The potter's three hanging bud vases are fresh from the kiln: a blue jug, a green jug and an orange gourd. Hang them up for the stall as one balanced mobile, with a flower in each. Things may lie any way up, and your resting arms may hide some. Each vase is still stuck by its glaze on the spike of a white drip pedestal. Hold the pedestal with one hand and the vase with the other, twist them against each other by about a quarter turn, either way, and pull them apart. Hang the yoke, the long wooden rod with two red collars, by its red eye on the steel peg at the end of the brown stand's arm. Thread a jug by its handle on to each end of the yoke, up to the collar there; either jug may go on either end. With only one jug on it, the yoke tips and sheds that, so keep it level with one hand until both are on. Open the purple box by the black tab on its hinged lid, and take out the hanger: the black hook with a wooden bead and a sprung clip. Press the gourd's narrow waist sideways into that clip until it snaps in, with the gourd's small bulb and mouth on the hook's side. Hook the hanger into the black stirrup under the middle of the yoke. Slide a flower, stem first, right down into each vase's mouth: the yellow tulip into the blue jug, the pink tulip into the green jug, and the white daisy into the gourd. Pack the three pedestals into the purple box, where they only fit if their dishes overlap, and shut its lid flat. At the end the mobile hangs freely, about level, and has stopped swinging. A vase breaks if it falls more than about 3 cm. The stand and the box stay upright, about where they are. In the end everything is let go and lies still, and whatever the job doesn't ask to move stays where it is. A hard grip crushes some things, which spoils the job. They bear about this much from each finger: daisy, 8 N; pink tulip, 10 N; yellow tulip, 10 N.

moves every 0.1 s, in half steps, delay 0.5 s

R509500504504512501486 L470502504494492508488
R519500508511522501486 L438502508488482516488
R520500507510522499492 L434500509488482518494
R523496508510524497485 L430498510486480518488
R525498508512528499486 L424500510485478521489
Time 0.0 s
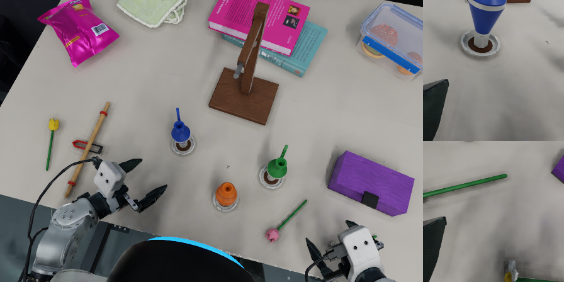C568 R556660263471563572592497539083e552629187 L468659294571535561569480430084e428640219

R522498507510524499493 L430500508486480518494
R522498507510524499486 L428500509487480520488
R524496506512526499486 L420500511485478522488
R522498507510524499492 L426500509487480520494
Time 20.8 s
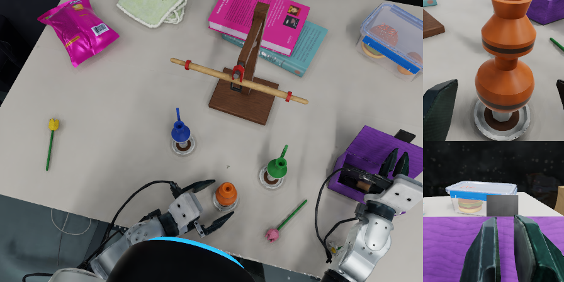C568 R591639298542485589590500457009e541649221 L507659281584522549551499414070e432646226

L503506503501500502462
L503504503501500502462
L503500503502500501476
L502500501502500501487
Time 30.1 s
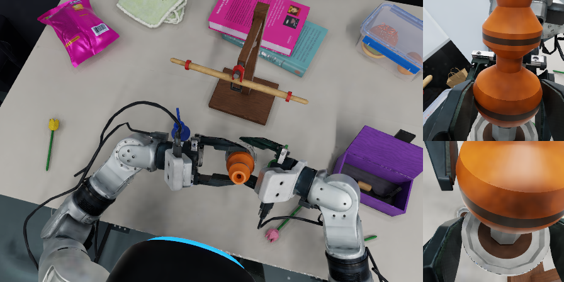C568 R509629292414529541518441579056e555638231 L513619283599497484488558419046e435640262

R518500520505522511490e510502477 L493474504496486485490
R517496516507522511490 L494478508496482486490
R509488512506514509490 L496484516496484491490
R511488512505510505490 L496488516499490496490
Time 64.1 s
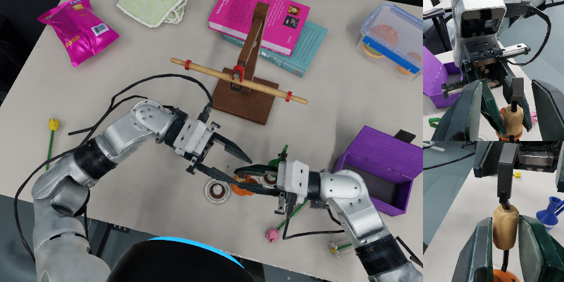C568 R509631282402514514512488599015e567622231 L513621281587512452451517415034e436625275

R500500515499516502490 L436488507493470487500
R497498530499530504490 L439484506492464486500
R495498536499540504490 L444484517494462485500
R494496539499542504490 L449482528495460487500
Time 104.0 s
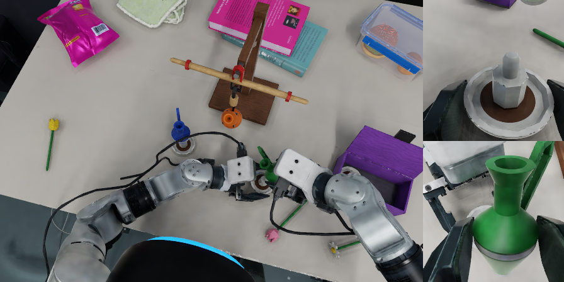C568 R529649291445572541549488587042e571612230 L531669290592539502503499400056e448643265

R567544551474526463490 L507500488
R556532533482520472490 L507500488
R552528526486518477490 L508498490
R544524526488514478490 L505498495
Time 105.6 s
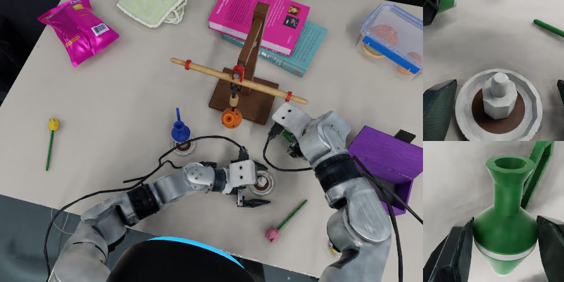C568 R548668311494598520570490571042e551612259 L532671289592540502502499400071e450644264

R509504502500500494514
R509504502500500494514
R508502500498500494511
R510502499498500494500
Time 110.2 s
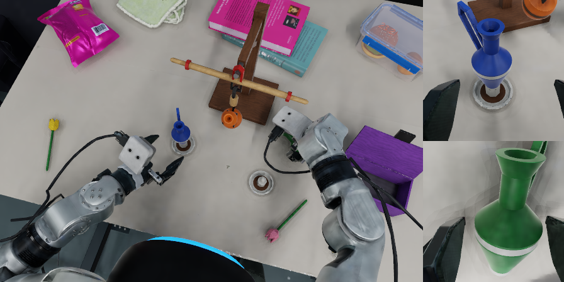C568 R549671312497598520569488571055e550614260 L478649305559540570576500435067e416631240

L490506503
L492504502
L494502502
L496502501
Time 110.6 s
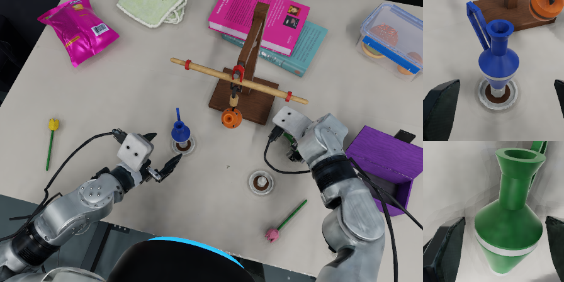C568 R549671312497598520569488571055e550614260 L477649306558541570577500436067e416631241

hold
hold
hold
hold
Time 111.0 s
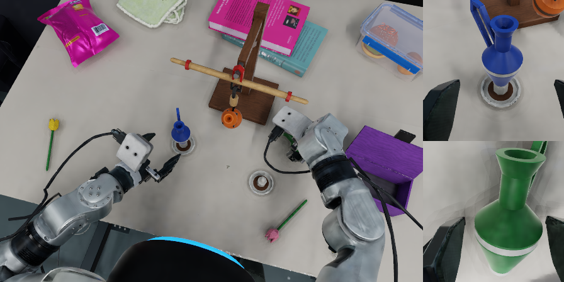C568 R549671312497598520569488571055e550614260 L476650307557542571578501437067e416630240

R499476498 L515510517499500498500
R501452496 L528520534
R495440489 L533532539497500497500
R485446483499498504500 L529540532
R471462470503492512500 L526536526
R460474459508486516500 L527528524
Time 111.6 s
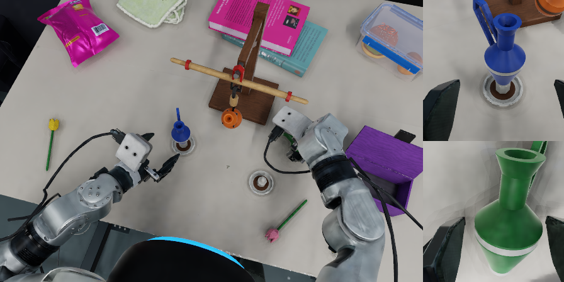C568 R550671312497598520569488571055e550613260 L476650307557541571578501437067e417631241

R445488448514480521484 L519522516
R433496441515476525484 L512514507
R444496461511482520491 L506508500
R448492466513482519500 L508502498500500500461
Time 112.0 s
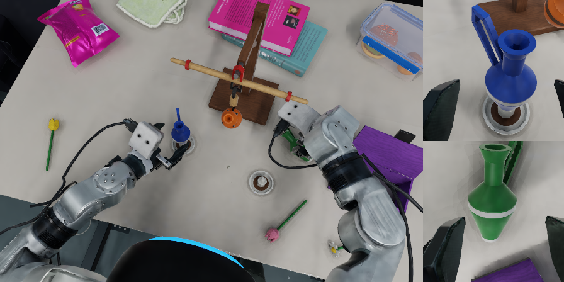C568 R550661310498598521569486571055e554608257 L481653315557539572578500438067e421635247

R453496465513484519500 L508500498500500500461
R454500458513484519500 L508500498499502498476
R463494479512488515500 L508498498499502498487
R468492481509490512500 L506498498499502498487
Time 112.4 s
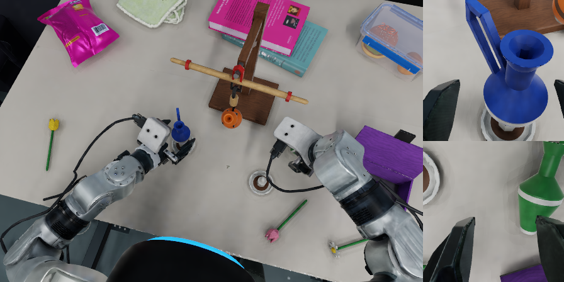C568 R544660301485595526563489577040e563610249 L483656318556541572579500438067e424637250

R475496482507492513500 L504498499500500500487
R475500478507492511500
R479498483507494511500
R480496487506494509500
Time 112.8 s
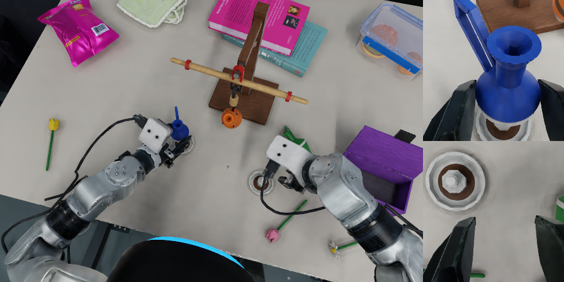C568 R537661294474592530557489582040e566613242 L483657318556541572579500438042e424638251

R482498486504494509500
R484498486504496507500
R486498485504496507500
R486498487504496507500
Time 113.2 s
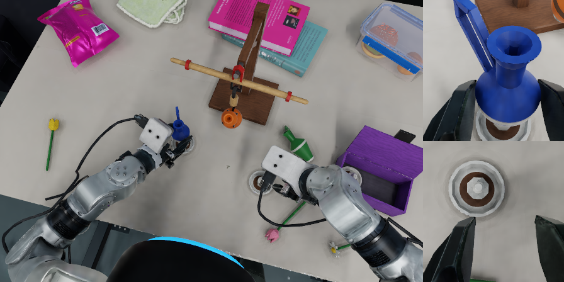C568 R534660291469589533553488584040e568614238 L484657317556541572579500438042e425638251

R492500492502498506500
R493498496
R497500497
R497500497
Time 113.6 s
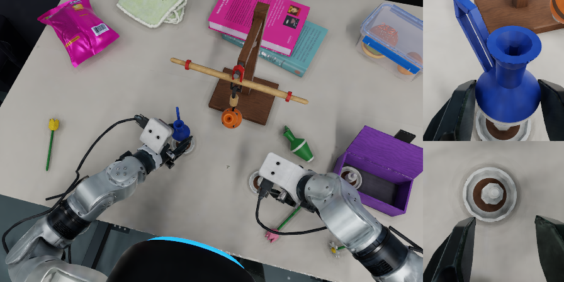C568 R531660288465587534551487585040e568615235 L484657317556541571578500438042e425638251

hold
hold
hold
hold
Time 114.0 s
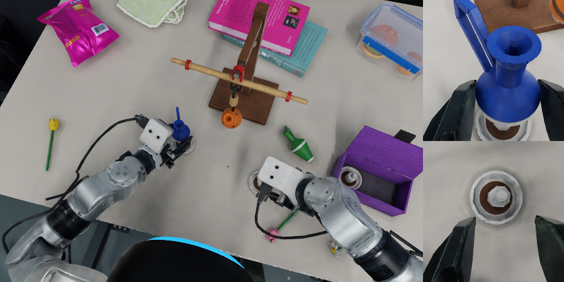C568 R530660287463586535550487586040e569615234 L484657317556541572579500438042e425638251

hold
hold
R491516506
R487528512
R487536512
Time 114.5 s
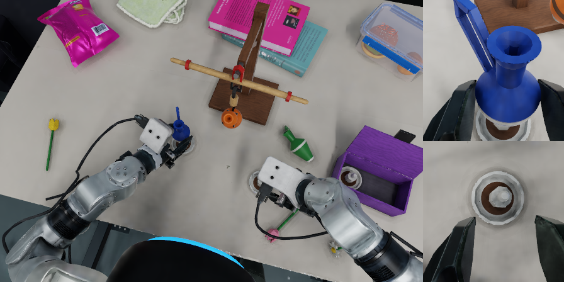C568 R530660287462586534550487586040e569615234 L484657317556541572579500438042e425638251

R494528510498500499500
R496524507
R495520505
R492518508
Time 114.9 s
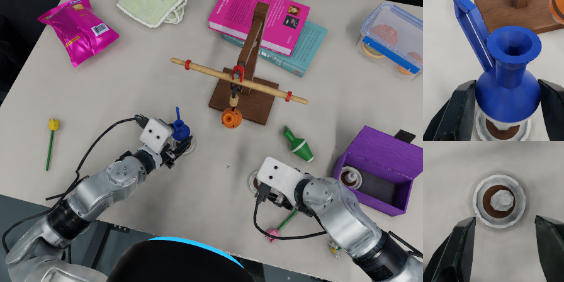C568 R528661287461586534550488586040e568616234 L484657317556541572579500438042e425638251

R494516508
R494516508
R496512507
R497510505
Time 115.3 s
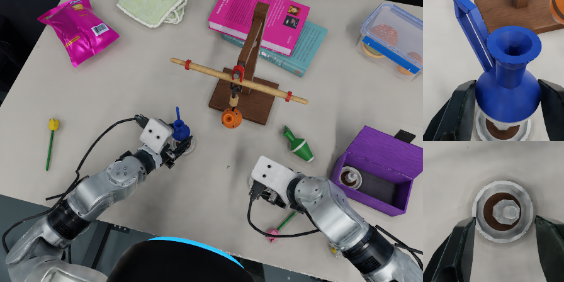C568 R527666289461586533550490586040e567619236 L484657317556541572579500438042e425638251

R499510504
R497506503502500499467
R499504502502500499467
R498502501500500500482
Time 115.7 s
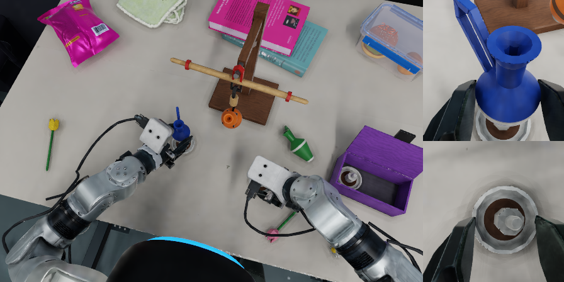C568 R526669290461586533550490586040e566621237 L484657317556541572579500438042e425638251

R498502501500498500488
R498502499500498500488
R498502499500498500488
hold
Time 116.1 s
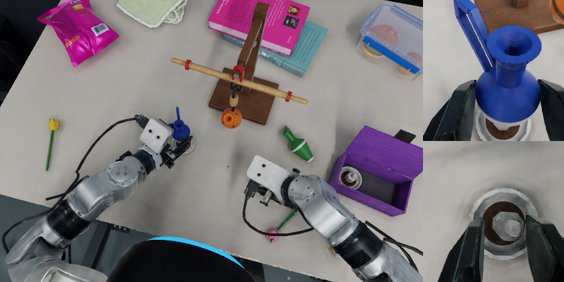C568 R525670290461586534550489586023e565622238 L484657317556541572579500438042e425638251

hold
hold
hold
R503472497500502500490
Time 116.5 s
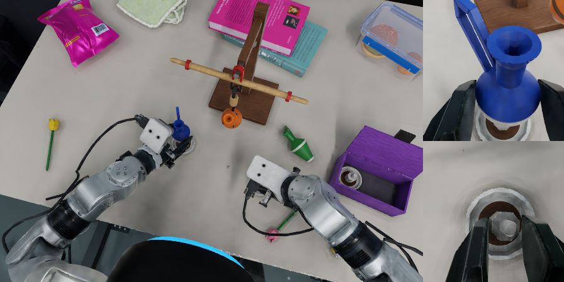C568 R525670291461586534550489586020e565622238 L484657317556541572579500438042e425638251

R509444494500504500490
R527422485502514501490
R541420477505522503490
R553434467505526503490
R557446466507528504490
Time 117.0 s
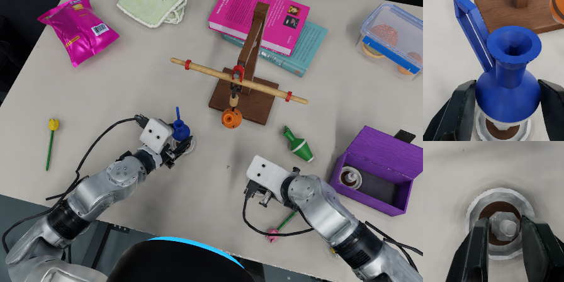C568 R525670290461586534550489586020e565621237 L484657317556541572579500438042e425638251

R551456474507526504490
R552458476509526504490
R558460476511530503490
R554464478511528501490
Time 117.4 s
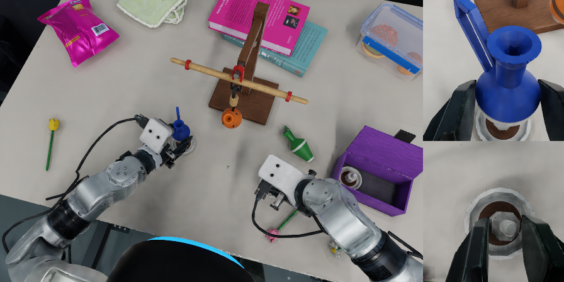C568 R531659287465586537558489581020e569616233 L484657317556541572579500438042e425638251

R554462486513528501490
R562462484513530501490e492488440
R555468488510526499490e492498453
R561464494514530498490
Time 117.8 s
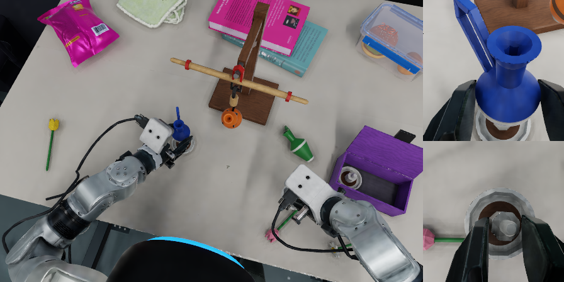C568 R542654279471585543571489569020e572611221 L484657317556541572579500438042e425638251

R572470489512534497490
R559480489507528496490
R562478492505530497490
R567484489503536497490
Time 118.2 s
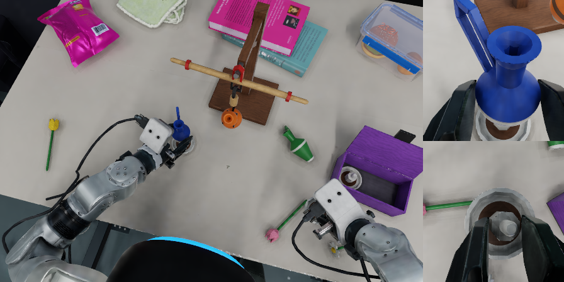C568 R552652273478584549583490555020e571608209 L484657317556541572579500438042e425638251

R577490486502544499490
R576488490502546499490
R570490498498546501490
R567492503498546501490
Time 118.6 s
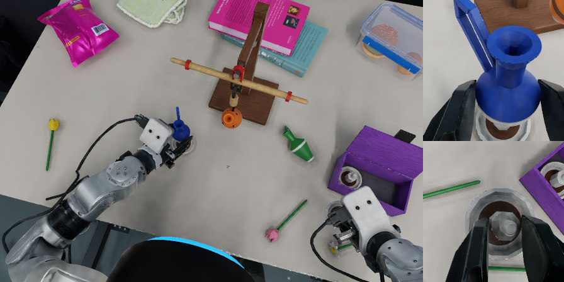C568 R561648270487582556591487540020e570610202 L484657317556541572579500438042e425638251

R560498509495546503490
R555504512493546504490e512480536
R548512518489546507490e513468542
R544514526489546507490
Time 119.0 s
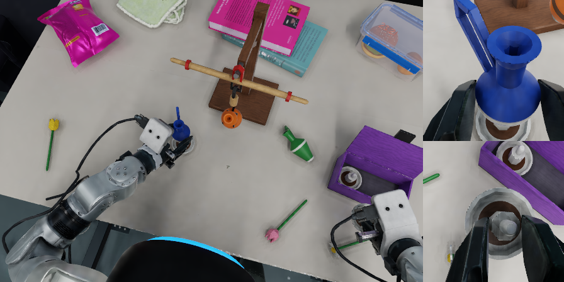C568 R573646269502581558598486516020e569612202 L484657317556541572579500438042e425638251

R537518540494544508490
R533528533489540507490
R526532520489532507490
R521530511491524504490
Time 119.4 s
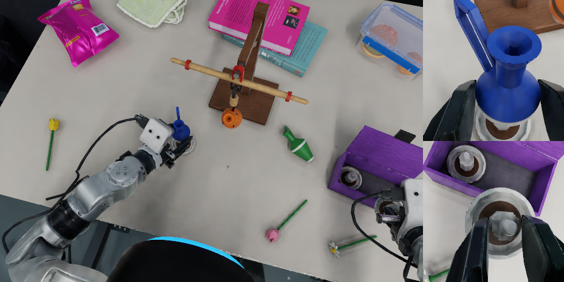C568 R584645272518581555598485489020e571613209 L484657317556541572579500438042e425638251

R520522511494520502490e498502525
R516514514496516501490
R514512513499514502490
R511510512499510502490
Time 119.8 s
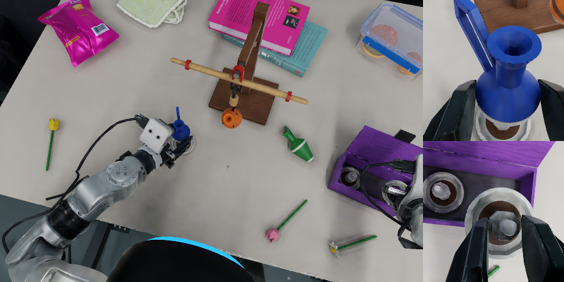C568 R590647280528583548594488467020e572611219 L484657317556541572579500438042e425638251

R513506511500510500490
R513504511500510500490
R513504511500510500490
R513500509500510500490
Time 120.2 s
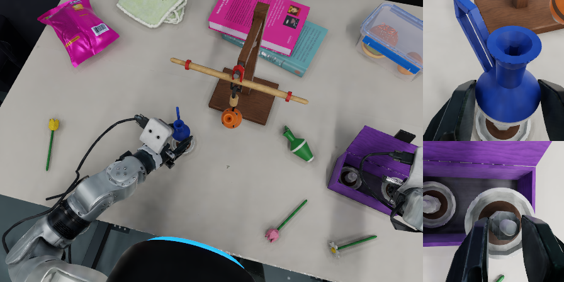C568 R593651283531586541590488458020e572612225 L484657317556541572579500438042e425638251

R509498504499506498490
R506496500
R504492501
R505492503
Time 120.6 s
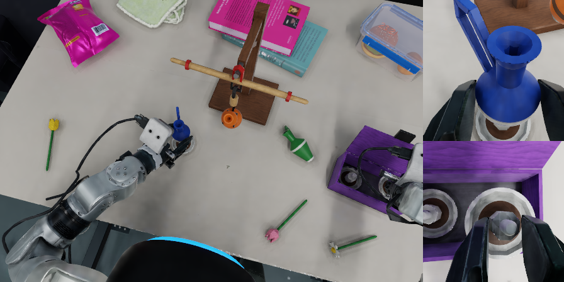C568 R593654285531587539588489454020e571613228 L484657317556541572579500438042e425638251

R503492503
R503492503
R502496501
R502496499
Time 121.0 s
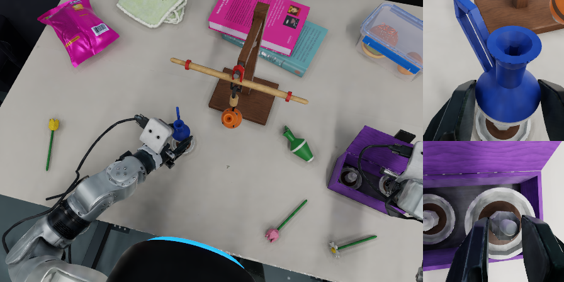C568 R594655286532587537587488451020e570614230 L484657317556541572579500438042e425638251

hold
hold
hold
hold
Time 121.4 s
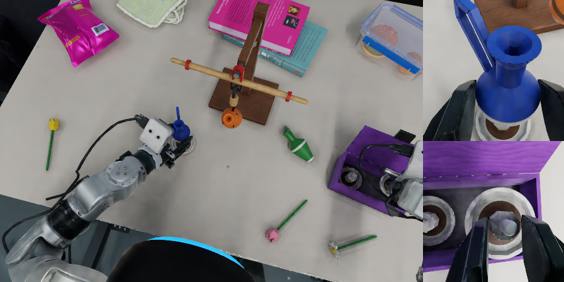C568 R594654286533587537587488451020e570613230 L484657317556541572579500438042e425638251

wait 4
R503518497502500499490
R505536497501500498490
R506546498
R503542503
R501536502
R502530501
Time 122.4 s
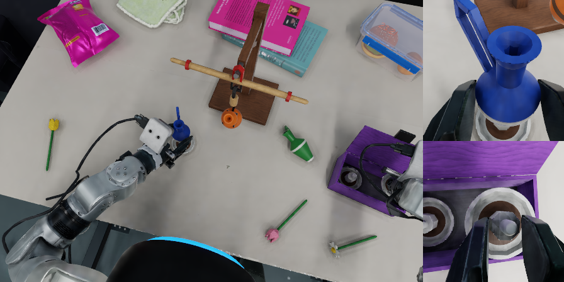C568 R595654286533587537586488451020e570614230 L484657317556541572579500438042e425638251

R502528499
R501526498
R501524498
R503522497
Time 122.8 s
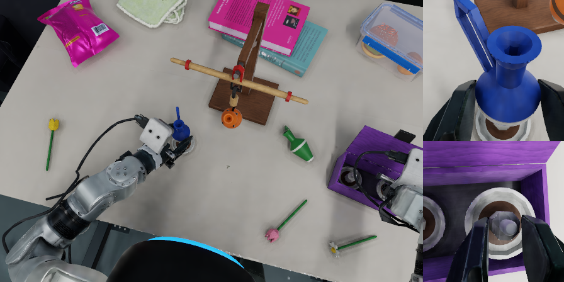C568 R595661285534586538586488450020e570617228 L484657317556541572579500438042e425638251

R503522497
R503520497
R501516498
R501514498
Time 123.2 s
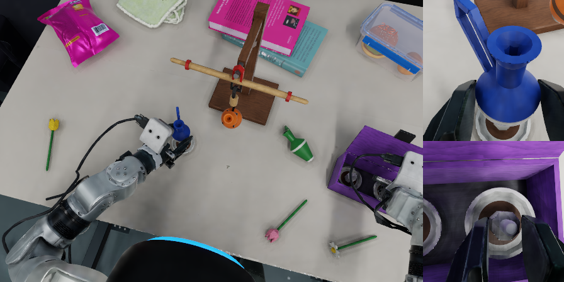C568 R596665285534586539586488451020e570618228 L484657317556541572579500438042e425638251

R499512498499500498514
R499510498499500498509
R498506499499500498506
R496504501
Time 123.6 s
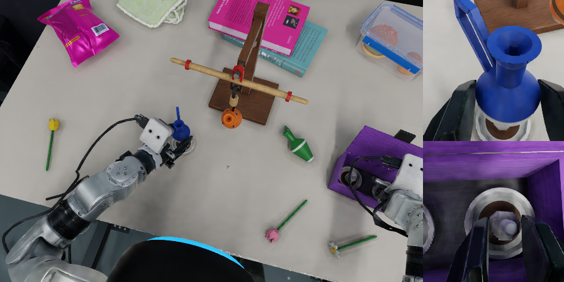C568 R597667285534586539586488450020e569619227 L484657317556541572579500438042e425638251

R496504501
R496504501
hold
hold
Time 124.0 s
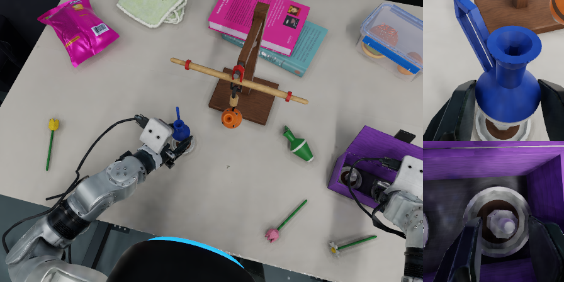C568 R597668284535585539586487450029e569619227 L484657317556541572579500438042e425638251

hold
hold
R498468501500498500507 L503474497501502498490
R494436500500496500507 L504448493
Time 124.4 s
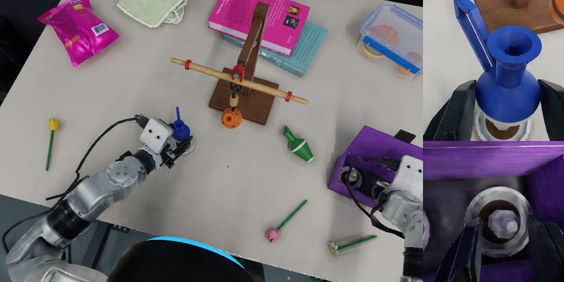C568 R597668284535585539586487450029e569619227 L484657317556541572579500438042e425638251

R487416499504492501500 L515440478507506494490
R481414499510486499500 L521446463508510492490
R474428495514478498500 L529462445513516486490
R466440490518472497500 L535470435518518481490
R472458497516478498500 L529478451517514485490
R470460506520478497511 L534478450519516485490
R469464502522474496511e497500457 L538482440518518483490
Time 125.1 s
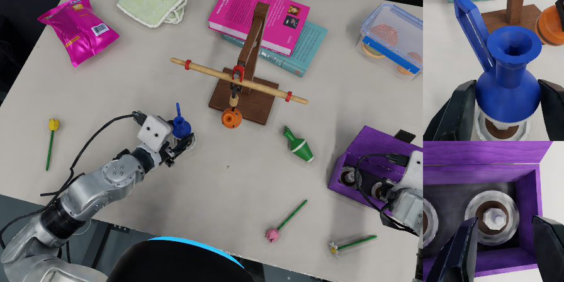C568 R596658284535585540587486452035e571616225 L486649315559538571577500436042e423636251

R477468498519478495506e496500460 L533488444515516486490
R476464502523476494500 L536484441518518483490
R471468499523474494500 L540484432520520482490
R475472500521478492500 L535488437516518483490
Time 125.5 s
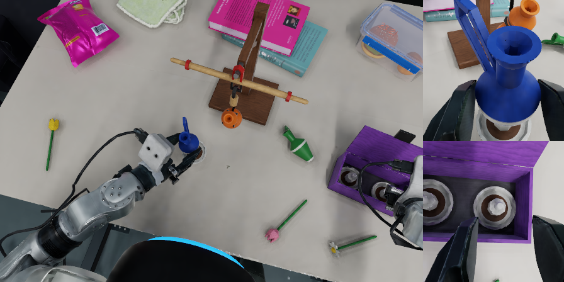C568 R592650281531581550592488463038e572611217 L490644306568526568571498430042e422637244

R472470503523476492511 L535490435517518485490
R465476501523474494511 L539490428516520481490
R470482497519478493506 L535492437512518484490
R465478499523474492500 L522496459508512492490
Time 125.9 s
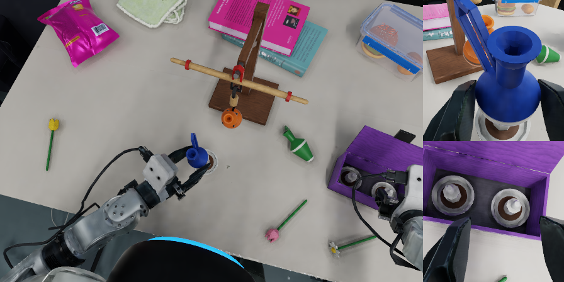C568 R587648279523576561597490476046e571612210 L496642296576513564564499423042e423639238

R453482496523470492500 L511500479501506498490
R440486493527466491511 L507504486
R433484495528464488511 L507504488
R426486495526462489506 L505504488
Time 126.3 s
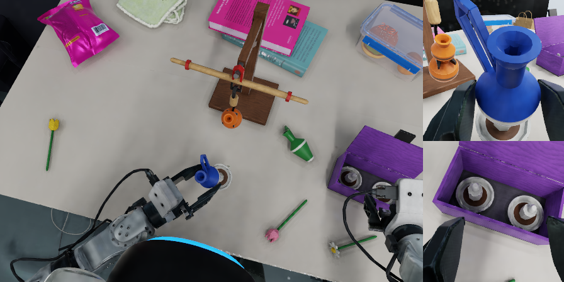C568 R580646278515568572599490490056e569614202 L501640286582498557557501418042e424641232

R420488494526462489500 L505504488
R414496494523462492512 L504502491
R409498493523464492512 L503500495
R433502495515474494507
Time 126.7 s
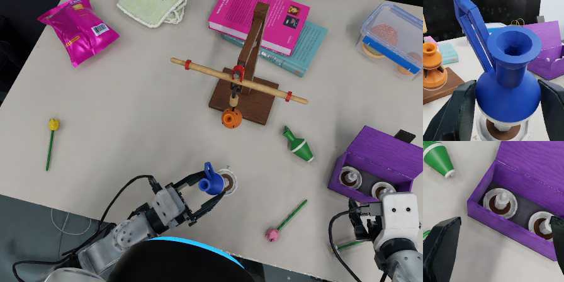C568 R571644277503557582599487506064e565617195 L503639283584495554554503416042e425641231

R432504493514476496500
R424508493514472496500
R430508492512476499500
R425512491512476499500
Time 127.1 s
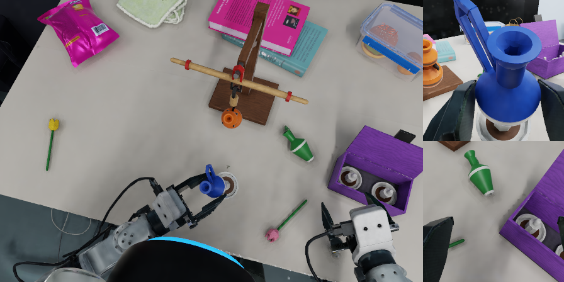C568 R558642276487544589595478524075e560620189 L503639282584495554554502416042e425641231

R417512493514474498500
R421514492514474498500e497510505
R419518492514474498500
R419524490512474499500
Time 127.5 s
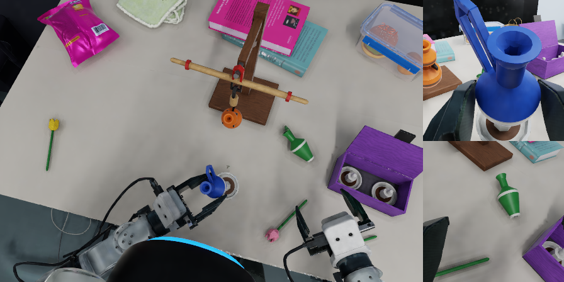C568 R546642276475536590589471536079e557623188 L503639282584495553554502416042e425641230

R419524492512476499500
R444520490506484500500
R452520490504486501500
R454518491502488501500
